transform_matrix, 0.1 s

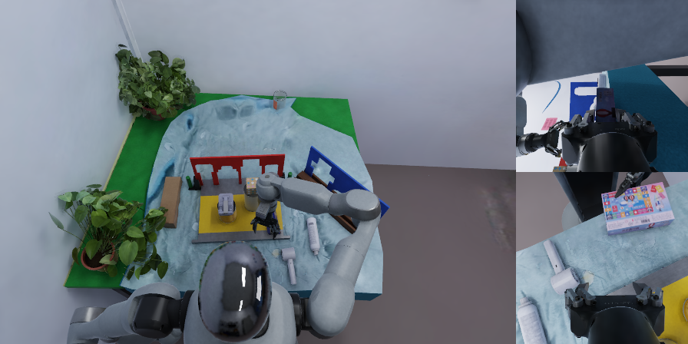R 373 -65 117, -29 4 -96, 34 94 -6, 82. L 142 45 14, 47 -88 0, 0 0 -100, 39. Camera -132 -40 1397, 55 1 -84, 2 -100 1
right matrix: -0.894 0.340 -0.293 0.373 0.344 0.938 0.040 -0.065 0.288 -0.064 -0.955 0.117; gripper: 0.082
left matrix: -0.884 -0.004 0.468 0.142 -0.468 -0.004 -0.884 0.045 0.005 -1.000 0.002 0.014; gripper: 0.039

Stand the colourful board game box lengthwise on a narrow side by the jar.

right matrix: -0.952 0.213 -0.219 0.406 0.234 0.970 -0.070 -0.070 0.198 -0.118 -0.973 0.124
left matrix: -0.884 -0.003 0.468 0.142 -0.468 -0.003 -0.884 0.045 0.004 -1.000 0.001 0.014; gripper: 0.000
